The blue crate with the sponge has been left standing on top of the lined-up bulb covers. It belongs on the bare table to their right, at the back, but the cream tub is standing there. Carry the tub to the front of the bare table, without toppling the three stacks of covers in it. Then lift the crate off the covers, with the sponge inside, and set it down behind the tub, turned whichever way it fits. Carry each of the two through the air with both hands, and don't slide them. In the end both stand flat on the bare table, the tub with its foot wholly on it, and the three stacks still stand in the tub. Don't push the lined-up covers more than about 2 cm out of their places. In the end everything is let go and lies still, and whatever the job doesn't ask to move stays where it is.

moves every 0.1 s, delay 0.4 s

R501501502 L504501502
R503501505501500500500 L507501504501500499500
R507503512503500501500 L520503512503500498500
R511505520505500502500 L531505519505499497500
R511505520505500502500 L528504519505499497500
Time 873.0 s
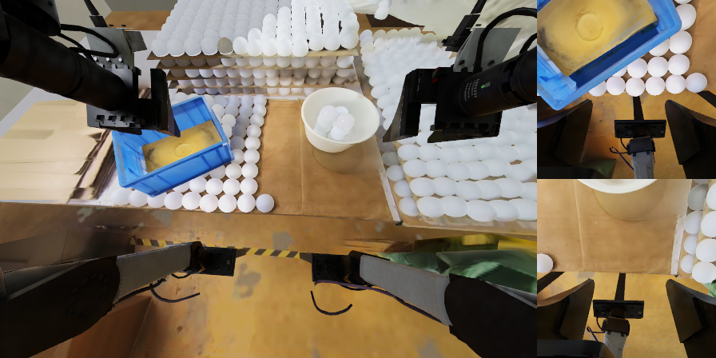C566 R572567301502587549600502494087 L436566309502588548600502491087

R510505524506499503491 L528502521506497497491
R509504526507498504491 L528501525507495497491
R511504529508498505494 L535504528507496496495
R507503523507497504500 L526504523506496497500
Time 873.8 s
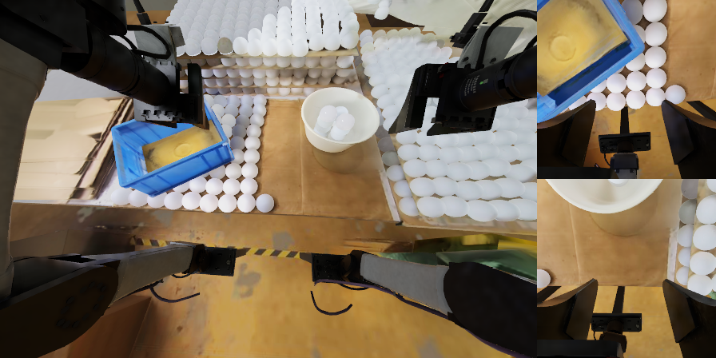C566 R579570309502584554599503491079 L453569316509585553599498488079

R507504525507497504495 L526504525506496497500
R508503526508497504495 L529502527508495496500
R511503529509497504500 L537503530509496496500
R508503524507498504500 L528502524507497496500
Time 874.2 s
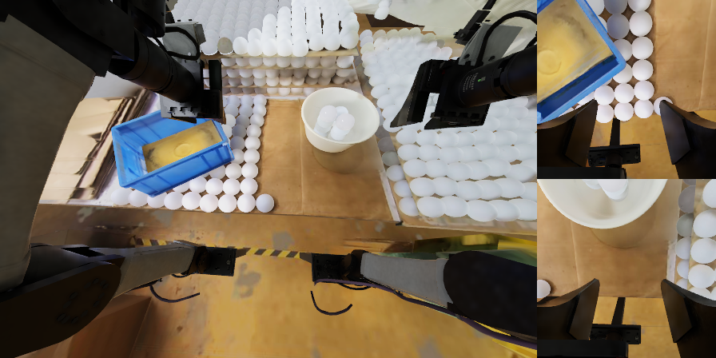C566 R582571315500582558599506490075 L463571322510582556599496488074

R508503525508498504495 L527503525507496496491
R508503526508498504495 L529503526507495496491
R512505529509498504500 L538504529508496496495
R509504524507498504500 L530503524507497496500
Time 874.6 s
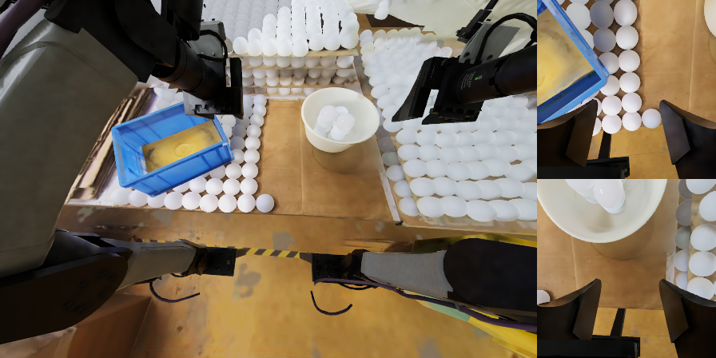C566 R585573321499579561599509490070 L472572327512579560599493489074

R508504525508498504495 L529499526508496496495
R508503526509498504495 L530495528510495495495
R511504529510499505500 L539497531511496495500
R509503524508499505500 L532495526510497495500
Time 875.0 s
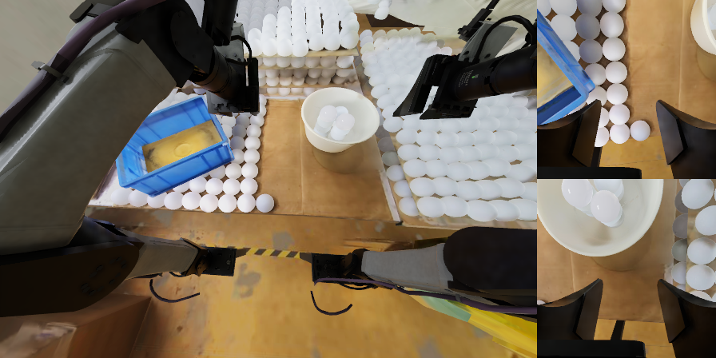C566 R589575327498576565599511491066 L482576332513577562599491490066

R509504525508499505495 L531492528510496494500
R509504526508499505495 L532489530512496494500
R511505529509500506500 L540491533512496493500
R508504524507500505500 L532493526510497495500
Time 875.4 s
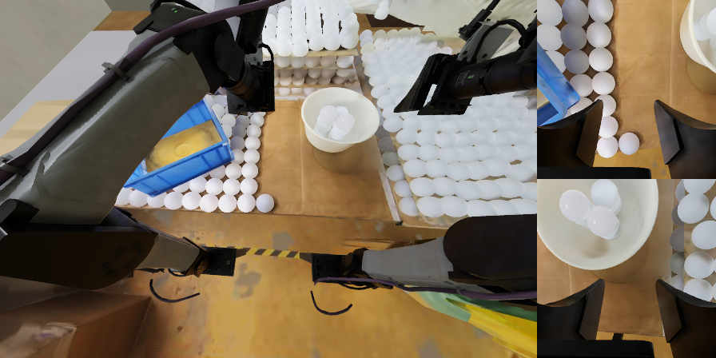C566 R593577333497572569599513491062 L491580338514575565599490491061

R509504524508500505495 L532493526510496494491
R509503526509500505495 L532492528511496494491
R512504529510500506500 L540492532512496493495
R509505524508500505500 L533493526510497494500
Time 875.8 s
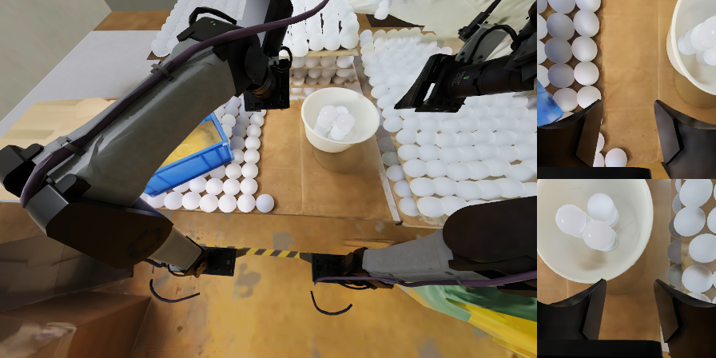C566 R596580339496569572598515491058 L501582343515571569599487491061

R509508524508500505495 L532496526509496494500
R509508526508500505495 L532497528510496494500
R511511530509500506500 L538498533511496493500
R509509524507499505500 L530498525509497494500
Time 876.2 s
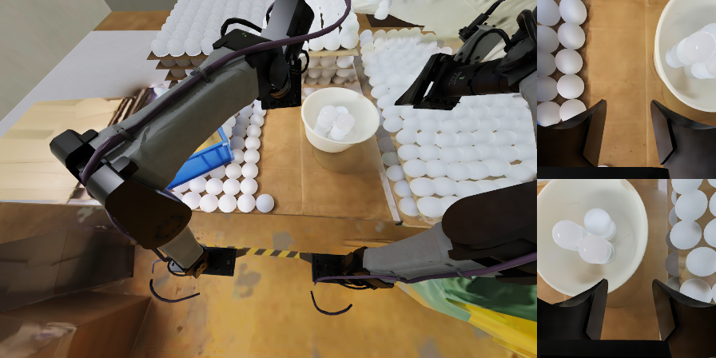C566 R600582345496565576598517491054 L510584349516567573599485492053

R509512524508499505500 L529503525509497494493
R507511524508499504500 L526503525509496494493
R508514525508500504500 L528503528510496494495
R507515523507500504500 L526503524508497495500
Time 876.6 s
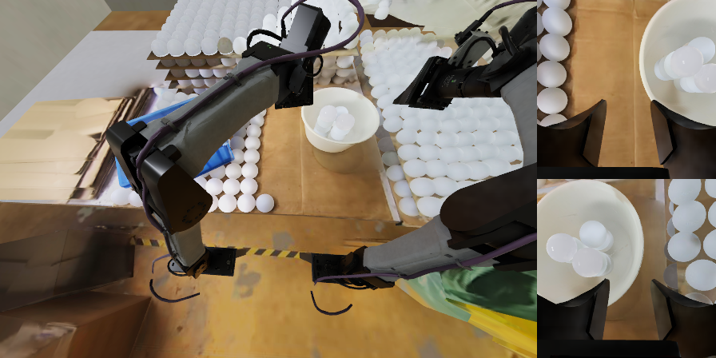C566 R603586351495562579598520490050 L519588355517563576598483492053

R505515519506499504495 L520502520507498495500
R503511517506499504495 L515499518507498495500
R502509515505498503500 L512497517507498495500
R501509513505499503500 L511498516507498496500
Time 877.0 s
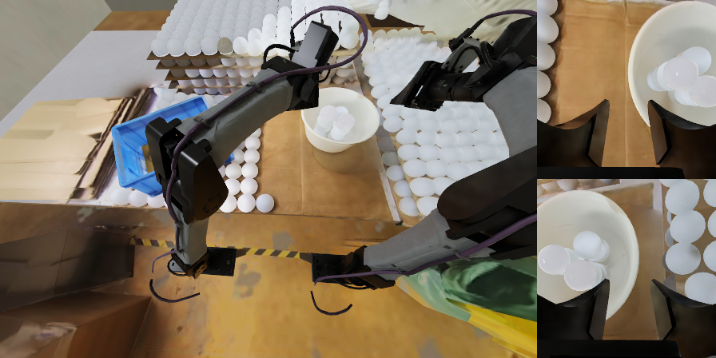C566 R606591356495558581597522490050 L526594361517560578598481493046

R500509512504498503500 L510501514506498496500
R500509511503498503500 L509502513505498497500
R499507510503498503500 L508502511504498497500
R499507509503498503500 L507505510503498498500
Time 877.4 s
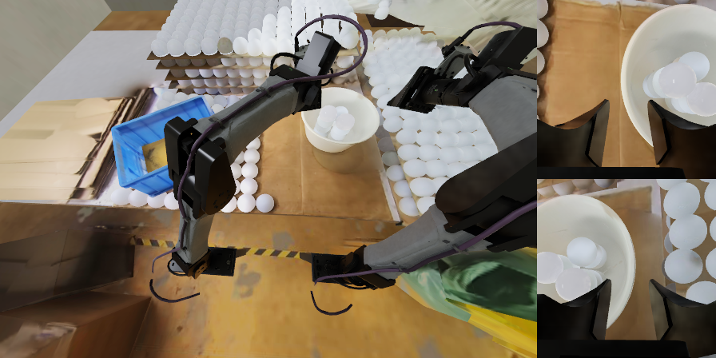C566 R607595360495556582597523490045 L529596364518558579598480493046

R498506509504498503500 L506506510503498498500
R497506508503498503500 L505504510503498498500
R497506507502498503500 L505501509504498498500
R497504507502498503500 L504500508503498498500
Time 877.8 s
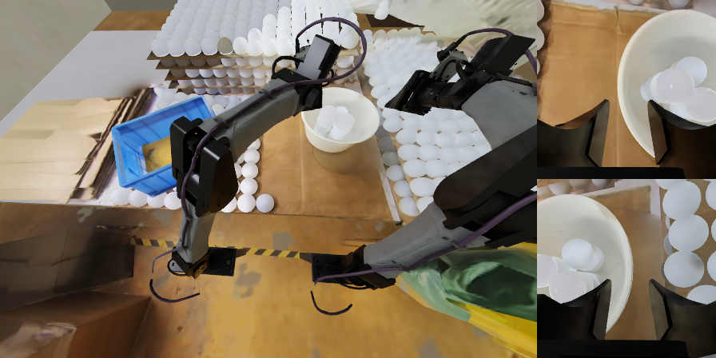C566 R608598361495556583597523490045 L530598365518557580597479493046

R497503506503498503500 L504500508503498498500
R496501506503498503500 L503501507503498499500
R496501506503498503500 L503501507503498499500
R496501505502498503500 L503501506503498499500
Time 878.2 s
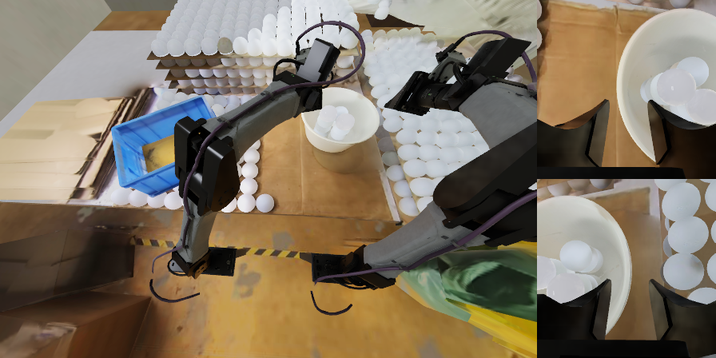C566 R608599362496556583597523490045 L531599366518556581597478493046

R496501505502498503500 L503501506502498499500
R496501505502498503500 L503502506502498499500
R496501505502498503500 L503502506
R496501505502498503500 L503502506
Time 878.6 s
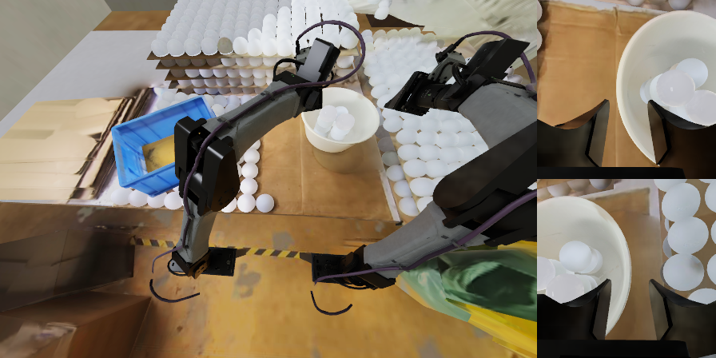C566 R608599362496555583597523490045 L531599366518556581597478493046

R496501505502498503500 L503502506
R498501504 L503501506502498499500
R498499502 L503501506
R499498501 L503500505
R500498501 L504496505503499498500
L504495505503499498500
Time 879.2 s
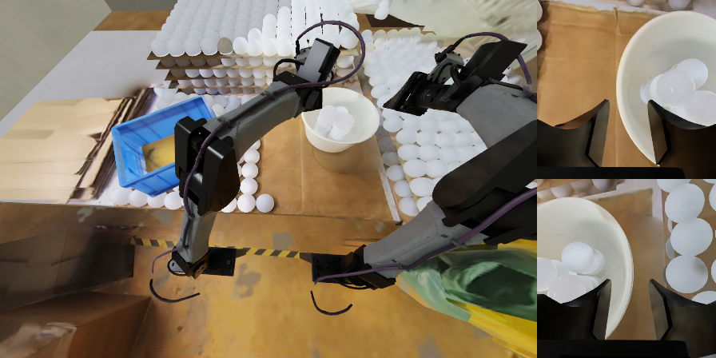C566 R607600363494554584596525491045 L531599367518556581597478493046

L503495504503499498500
L503496504502499498500
L503496504502499498500
R499504503 L503501507
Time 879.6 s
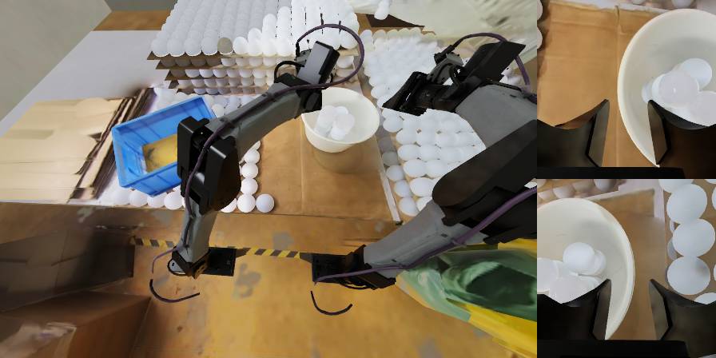C566 R607600363493554584596526492045 L531600367517556581598479494046

R498509506 L503505510
R496522512 L503517518
R495533516 L504526523
R495530514 L504521521
R494528513 L503517521503500498500
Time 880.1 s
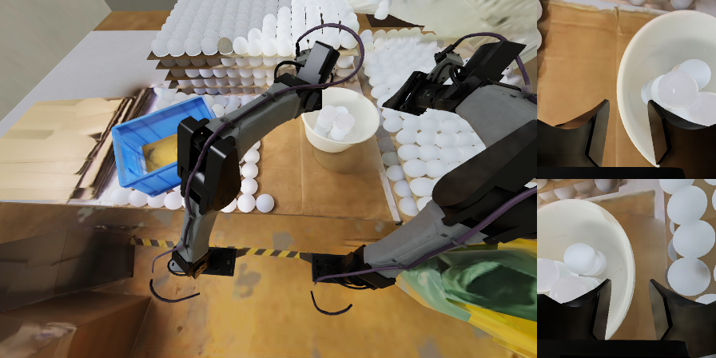C566 R607600364493553584596526492045 L531600367518556581597479494046

R496520512 L503507521504500497500
R498517511501502498500 L506503520505501496500
R499517510500502498500 L506503518505501496500
R500517507499503498490 L505504515504501497489
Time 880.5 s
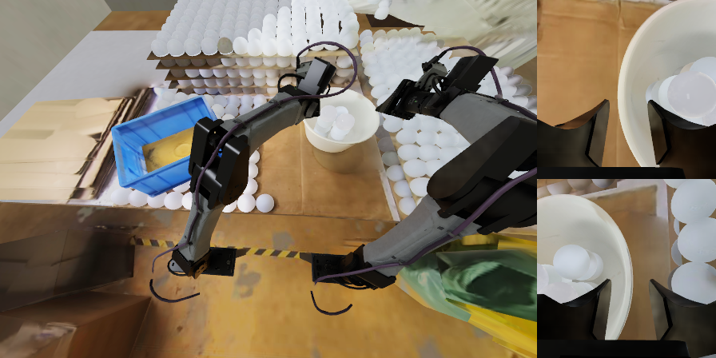C566 R606609367491554584596527493045 L532611370516558580598480495046

R501515506499503498490 L505502514503501497489
R502514505499503497493 L505503513503502498493
R502514505499503497500 L505502512503502498500
R502514504499503497500 L504501512503502497500
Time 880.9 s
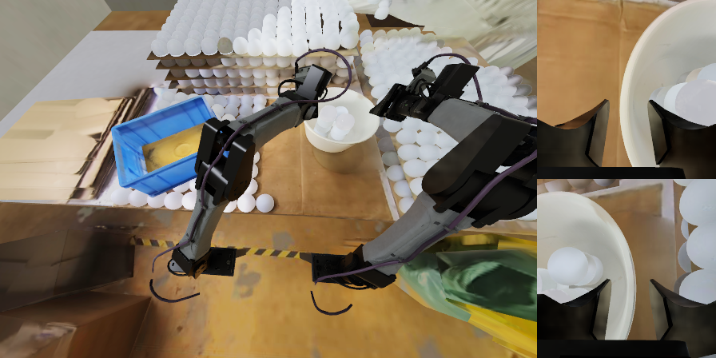C566 R605613370490553584596528494044 L532615373516557581598479495044

R502512502498503498500 L504498511503502497500
R502511502498503498494 L503498511503502498495
R503511502498503498494 L503499511503501498495
R503509502499503498500 L503498510503501498500
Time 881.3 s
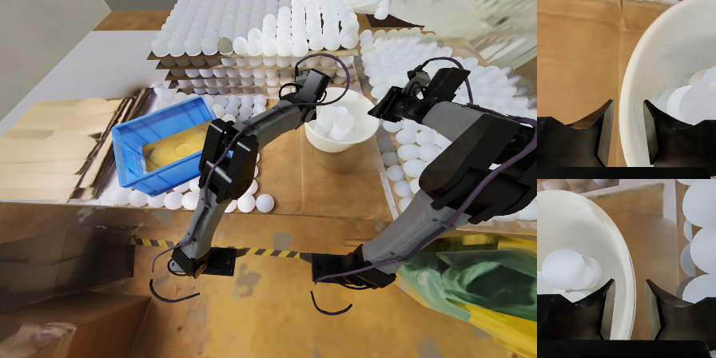C566 R604616372490552585596528495036 L533618375516556581598479496035

R503508501499503498500 L503496509503502498500
R502506501499503498500 L503494508503502498500
R502506500498503498500 L503493508503502498500
R502506500498503498500 L503494508502502498500
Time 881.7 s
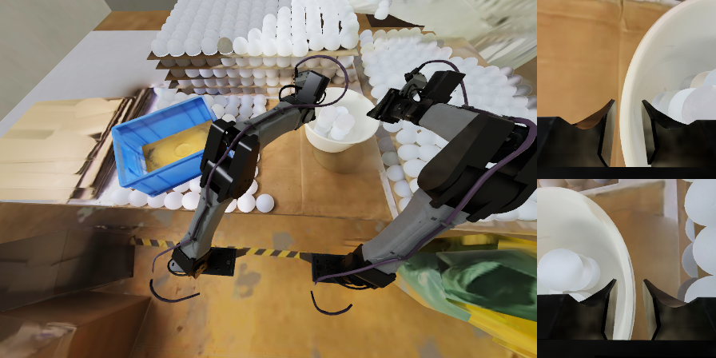C566 R604618372490552585596528495030 L533619375516556581598479496030

R502506500498503498500 L503494508502502498500
R502506500498503498500 L503494508502502498500
R502506500498503498500 L502495507
R502506500498503498500 L501497507
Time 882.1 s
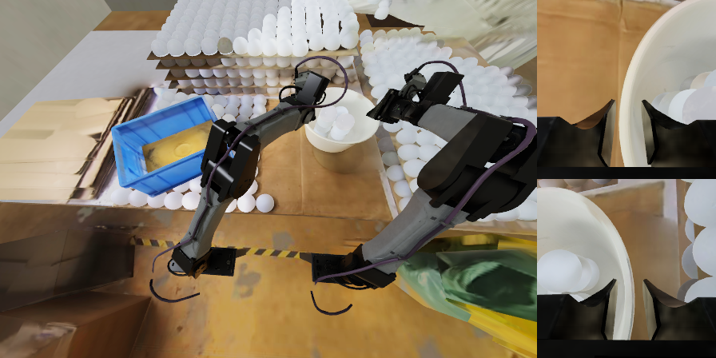C566 R604618373490552585596528495030 L533620376516556581598479496030

R502506500498503498500 L501497507
R502505499 L501497507
R502504499 L501497506
R502502499 L502497506
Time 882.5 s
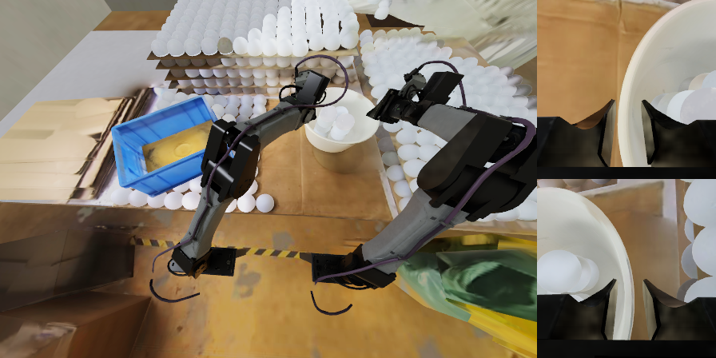C566 R604618373491552585596527494030 L534619376516555582597478496030

L502496506
L503496505
L503496505
L503496505
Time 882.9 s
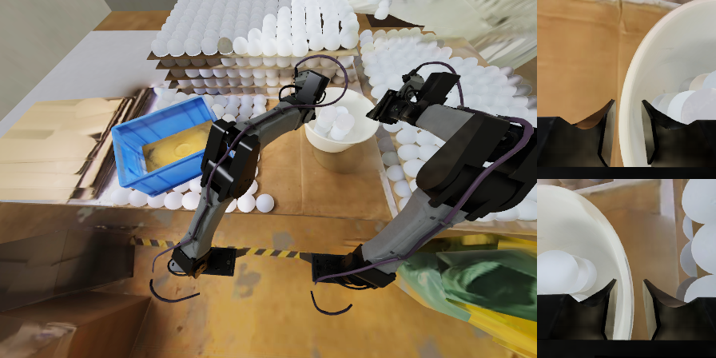C566 R604619373493553584596526492030 L533619376516555582597478496030

L503496505
R500501500500500500494 L503496505502502499494
R500501500500500500494 L502496504502501499494
R500501500500500500488 L502497503501501499488
R500501500500500500488 L502498502501501500488
R500501500500500500490 L502498502501501500490
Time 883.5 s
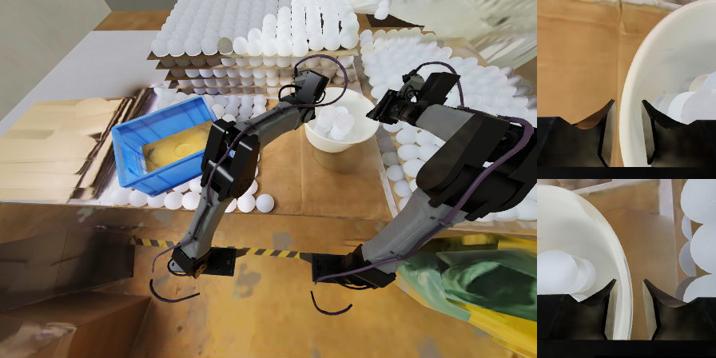C566 R605619373493553584596525491029 L534619377517555582597478495029

R502500499500500500495
R503500499
hold
hold
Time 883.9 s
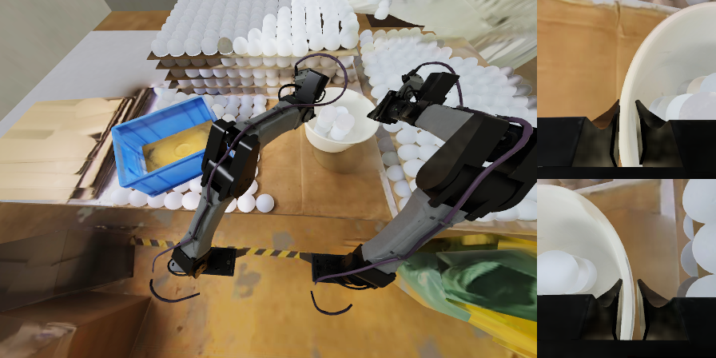C566 R604620373493553584596526492015 L534618377517554582597477494014

hold
R501500500500500499495 L500499500500500499495
R500500500500500500495 L500500500500500499495
R501500500500500500494 L500500500500500500494
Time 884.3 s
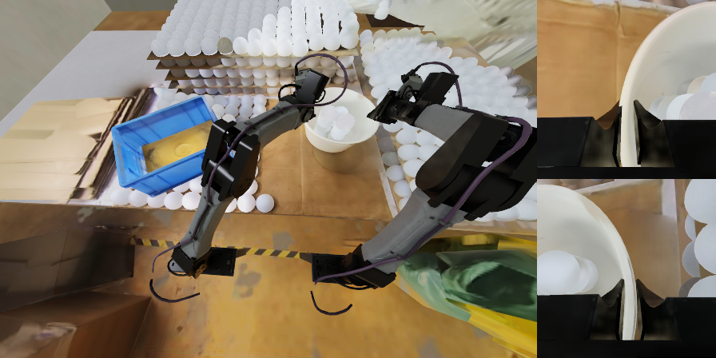C566 R604620373493553584596526492012 L534618378517554582597478494012

R503500499500500499495 L499501500500499500495
R503500499 L498501500
R503500499 L498502499
R503500499 L498502499500499501504
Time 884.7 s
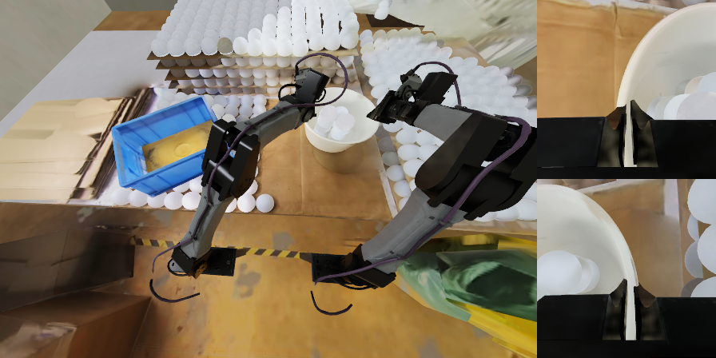C566 R603620373492553584596526492005 L535618378519554582597477493004

R503498499500500499504 L498499499
R503496499 L498497499
R503488499 L498489499501498501500
R503480499502500499500 L498481499
R503471499 L498472499502498501500
R503462499503500498500 L497464499503497501500
R503453500504500498500 L497458499505497500500
R504445501506501497500 L498452501506497499500
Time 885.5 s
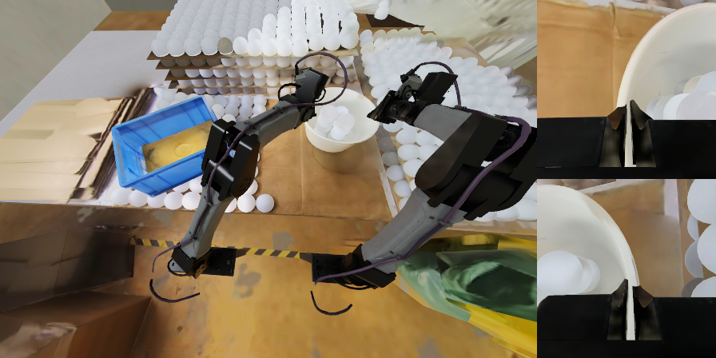C566 R603620373492553584596527492004 L535618378520554582597476492004

R504440501507501496500 L498448501507497499500
R504437500508501496500 L498445500508496498500
R504438498508501495500 L499448498508497498500
R503441495508501495500 L497451497508496498500
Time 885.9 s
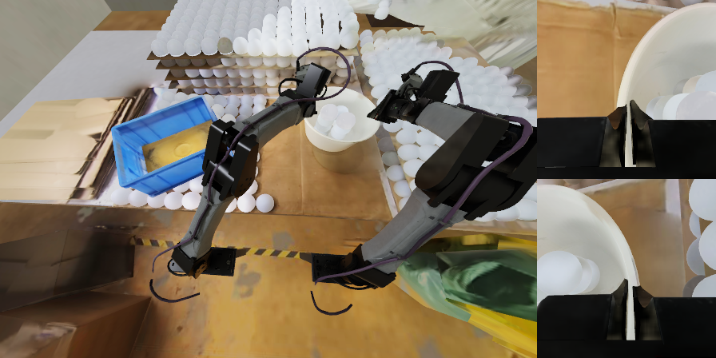C566 R602618373491555583595529491004 L535615377519555581597478492004

R502444491508501496500 L494453493507496498500
R501444488508501496500 L493453490507496498500
R499445483508501496500 L490453485507495498500
R497448479508500496500 L488455480507495498500
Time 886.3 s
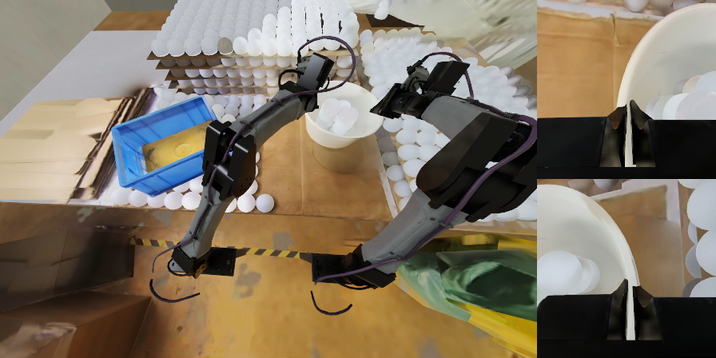C566 R602613373491553584595529491004 L534609378519554582597478492004

R495451477508500496500 L486458477507495498500
R495452476509500496500 L486460475508495498500
R495453474509500495500 L486461473509494498500
R495452474511499495500 L486461472509494497500
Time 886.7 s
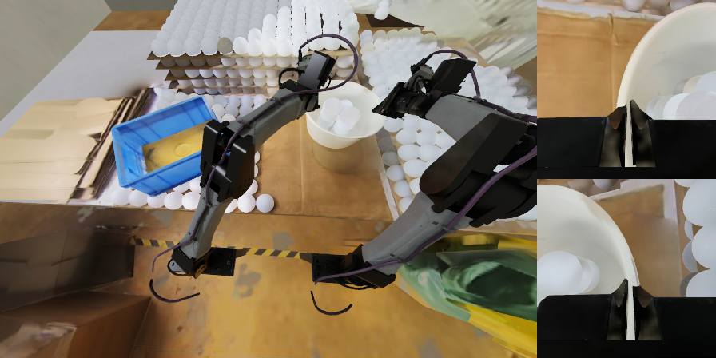C566 R602611370492554584595529490004 L534608376519554582597478491004

R495450474512499494500 L486460471510494497500
R494450474512498494500 L485460470510493497500
R493453473512498494500 L483463469509493497500
R492456473512497494500 L483466468508493497500
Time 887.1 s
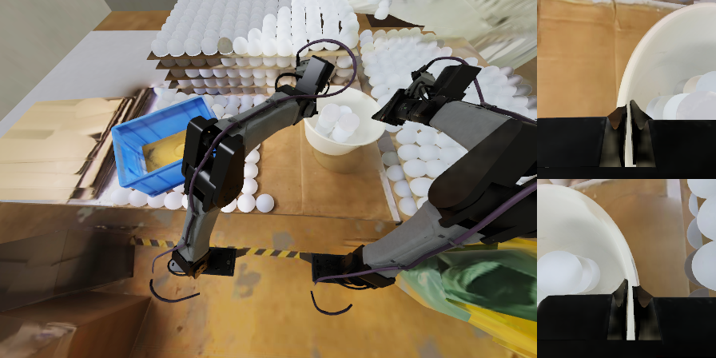C566 R600611361492557582595530488004 L532607367520556580597479490004

R491460472511496494500 L482470467507493497500
R491463472511496494500 L481473467507493497500
R491465472511495494500 L481475467507493497500
R490466472511495494500 L480476466507493497500
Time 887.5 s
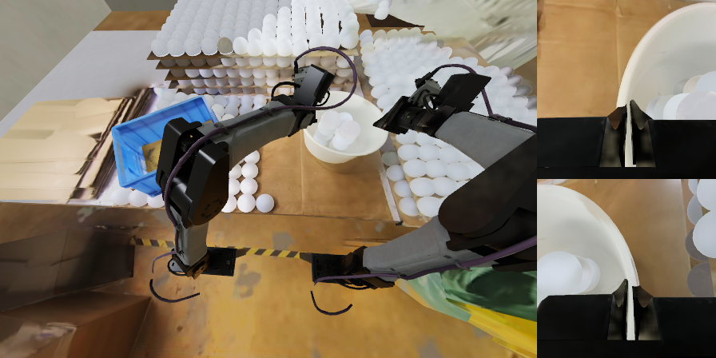C566 R597610351494557582594530486004 L529606357521556581597479490004

R490467473511495494500 L480477467507493497500
R490468473510495494500 L480478467506493498500
R490469473510495494500 L480478467506494498500
R490470472510495494500 L480480466506494498500
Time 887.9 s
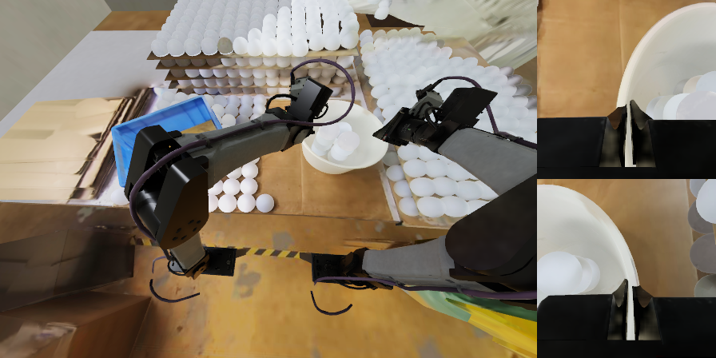C566 R594611340494558581594530485004 L526607347521557580597479490004

R489472472510495495500 L479482466506494498500
R490474472509495495500 L479484466505494498500
R490479474509495495500 L480488468505494498500
R491484475508495495500 L480493469504494498500
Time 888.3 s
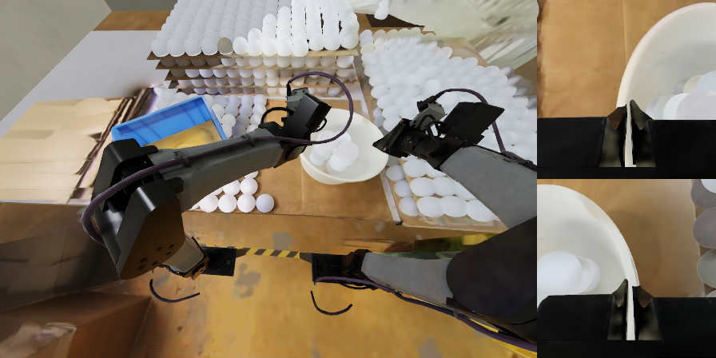C566 R591611329494558581594529485004 L523608336521557580597478490004

R491490478507495495500 L481498472504494499500
R492492481507495495500 L482501476504494499500
R494494486508495495500 L483503480504494498500
R494494489508495495500 L483503483505494498500
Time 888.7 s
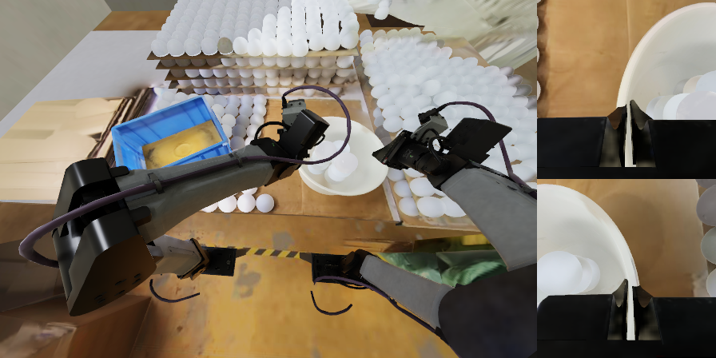C566 R588612319494558581595529486004 L520608326521556580597478490004

R495492495509494495500 L484501488506494498500
R497490499510494495500 L486499492506494498500
R497493500509495495500 L486502494505494499500
R497497501507495495500 L486505495504494500500
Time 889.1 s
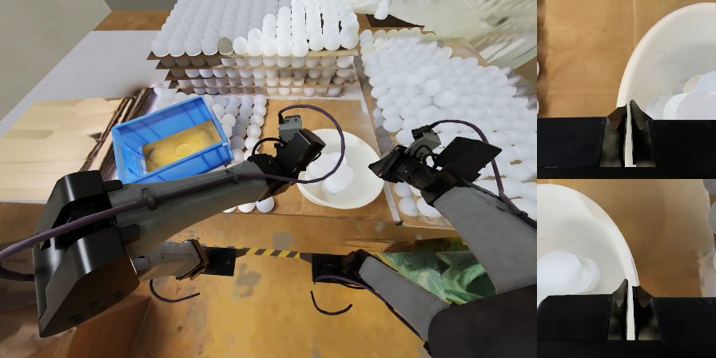C566 R586618311494560580594529485004 L518615318521559578597478490004

R497496501506496496500 L486503496503494500500
R497499501504496496500 L486504496502495501500
R497502500503496497500 L486506496502495501500
R497502499502496497500 L486506496502495502500
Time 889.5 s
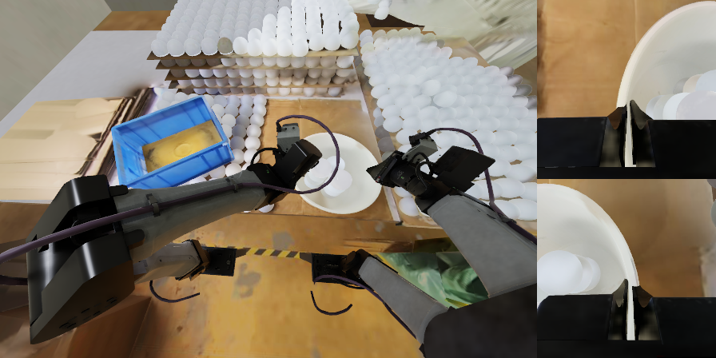C566 R586620310494557582595529487004 L518617316522556580597477490004

R497503499501497497500 L487507496501495502500
R498505498501497497500 L487507496501495502500
R498506498500497498500 L487508496501495502500
R498506498500497498500 L487508496501495502500
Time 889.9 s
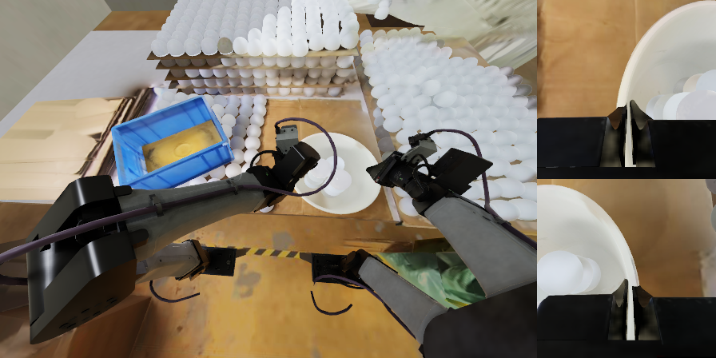C566 R585620311493555583595528489004 L518618316523555580596475490003

R497502497500497498514 L487504496501495503514
R497498497499497498508 L487500496501495503509
R498497497499498498540 L487500496500496503540
R498494498500498499540 L487501495500496503540
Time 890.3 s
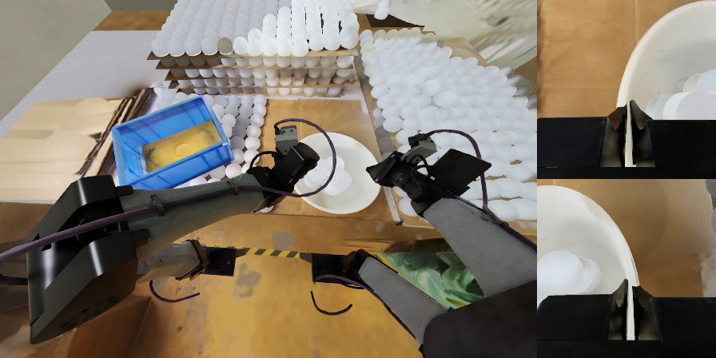C566 R585620311493554584596528490004 L518618316523555580596475490003

R498494498500499499530 L488501495500496503529
R497494498500499500506 L488501495500496503506
R497494498 L488501495500496503500
R497494498 L488501495500496503500
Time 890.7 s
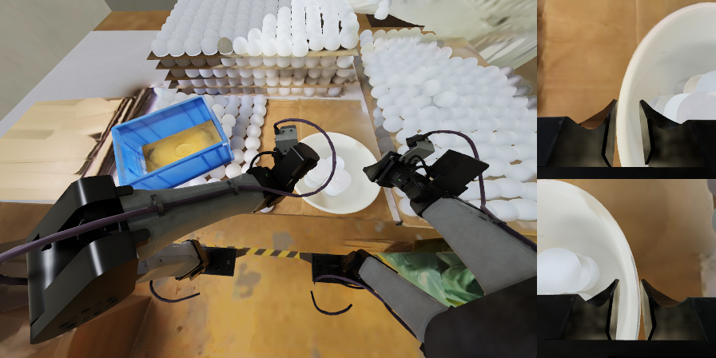C566 R585621311493554584596526491037 L517618317522555581596475491037

R497494498 L488501495500496503500
R497494498 L488501495500496503500
R498494498 L488501495500496503500
R498493499 L489501495499497502500
R499492501 L491501494
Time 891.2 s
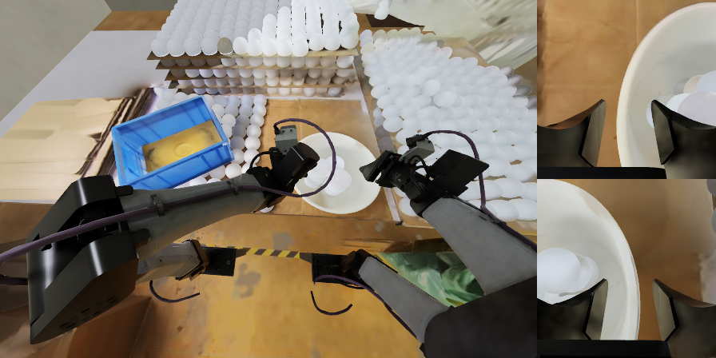C566 R585621311493554584596526491054 L517618317522555581596475491054

R500491502 L493500494
R500491502 L495499495
R500491502 L495499495
R500491502 L495498495
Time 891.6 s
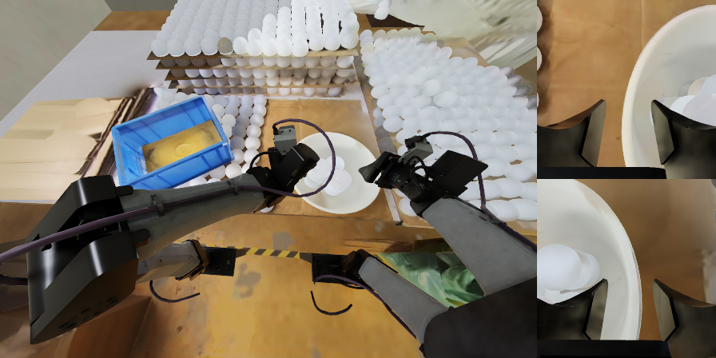C566 R585621310492556583596527491054 L516618317519555582597477493054

R501491502502499498500 L495498495
R501491502503499498500 L496498495
R501491503 L496498496
R501492503 L496499495
R501493503 L496499496
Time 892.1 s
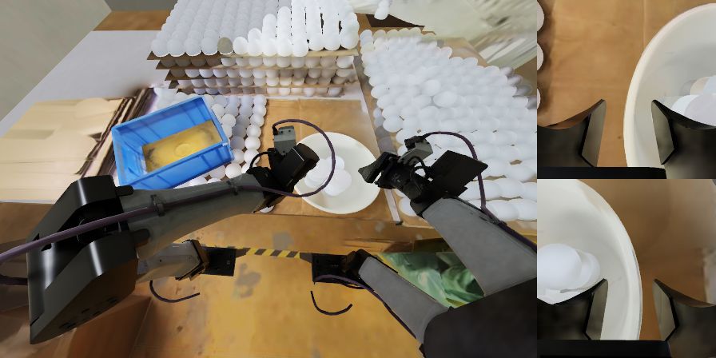C566 R585622309492556582596527491054 L515619317518555581597477494054

R501493503 L496498496
R501493503 L496498496
R501493503 L496498496
R501493503 L496499496
R501493503 L496499495
R500493503 L496499496
R500494503 L497499496
R500496502 L497499496
R500497502 L497499497
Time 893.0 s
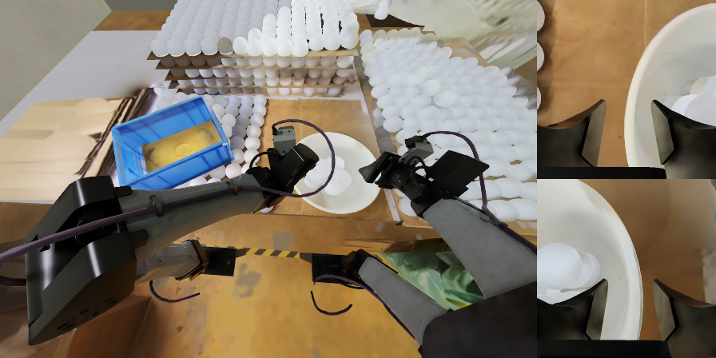C566 R585621309492556583596526491054 L515619317518555581597477494054

R500498502 L497499497
R500498502 L497499497
R500498502 L497499497
R500498502 L497499497
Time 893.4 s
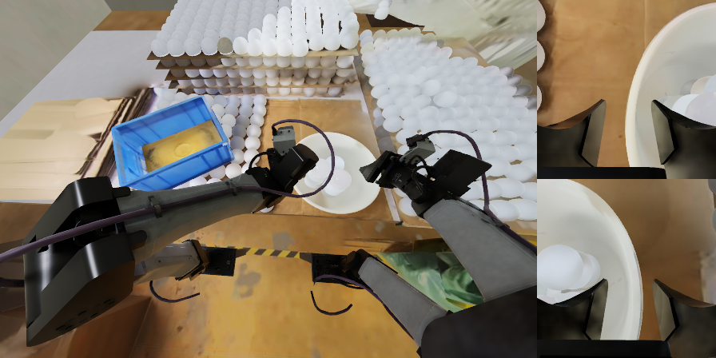C566 R585620310493555583596526492054 L515619316518555581597477494054

R500498502 L498499497
R500498502
R499498501
hold
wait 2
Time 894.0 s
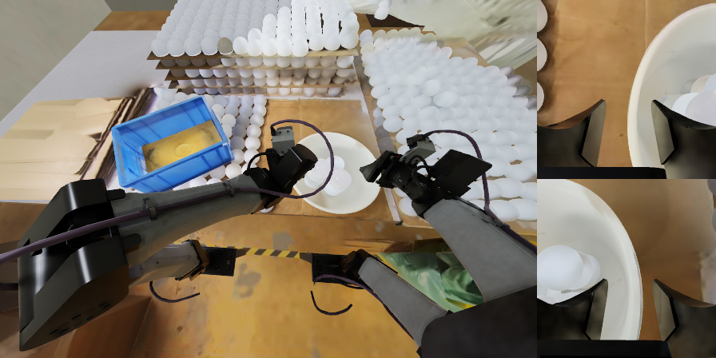C566 R585620310493555583596525492054 L514618316518555581597477494054

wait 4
R500495500 L500496500
R501491500 L499491499
R501476498 L496475498
R501464494 L495460497
R498452491497500502500 L491441497501499499500
R494448488496499503500 L487429497
R481454488493498505500 L475430496501497501500
